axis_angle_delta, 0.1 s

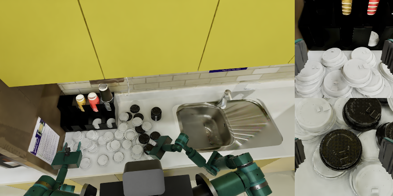R 321 -54 95, 36 44 -82, 77 -63 0, 80. L 361 461 168, 94 -3 -35, -3 -100 0, 80. Camera -96 -13 1300, 57 -3 -82, -9 -100 -2

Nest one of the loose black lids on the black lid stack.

right position: 0.4 0.7 -0.8; rotation: 0.02 -0.96 0.28 0.4
left position: 0.0 0.0 0.0; rotation: -0.21 -0.05 -0.98 0.1
